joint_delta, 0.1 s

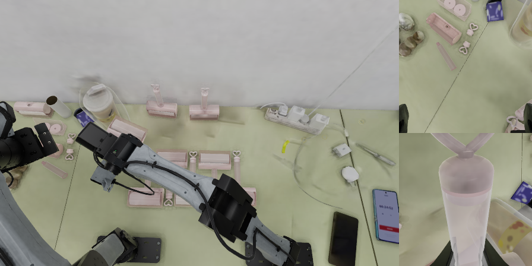R joints 63 134 124 -51 7 -97, 278 272 133, 33 38 -87, 29 83 47, 20. L joints 40 77 98 -83 0 10, 216 410 314, 36 30 -88, 51 -85 -8, 98. Camera 57 11 811, 39 1 -92, 3 -100 0

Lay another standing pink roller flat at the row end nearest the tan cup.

R517584603368473392480
